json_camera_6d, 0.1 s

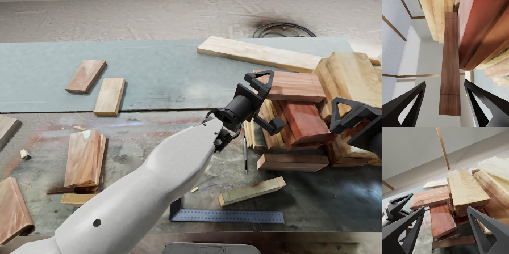R 335 -37 388, 5 -65 76, 95 26 16, 89. L 195 -111 508, 70 -62 34, 0 48 88, 78. Camera 613, -4 -49 -87
{"right": {"position": [0.335, -0.037, 0.388], "rotation": [0.305, -0.711, -0.634, 0.951, 0.263, 0.162], "gripper": 0.089}, "left": {"position": [0.195, -0.111, 0.508], "rotation": [0.710, 0.616, -0.341, 0.005, 0.480, 0.877], "gripper": 0.078}}

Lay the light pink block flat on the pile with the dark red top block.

{"right": {"position": [0.335, -0.037, 0.388], "rotation": [0.305, -0.710, -0.635, 0.951, 0.263, 0.163], "gripper": 0.089}, "left": {"position": [0.167, -0.099, 0.508], "rotation": [0.710, 0.618, -0.338, -0.008, 0.488, 0.873], "gripper": 0.090}}
